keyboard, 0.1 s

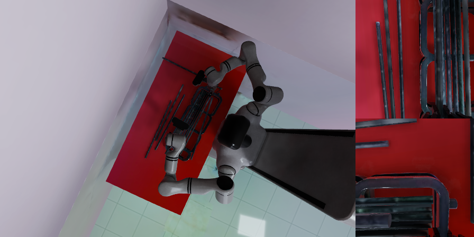R 230 1263 225, 17 98 -11, 51 1 86, 14. L -16 1194 -63, 0 100 0, 87 -1 -49, 11. Camera 1326, 0 100 4, 100 0 0

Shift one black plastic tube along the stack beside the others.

R> f2 s1 x14 L> x11
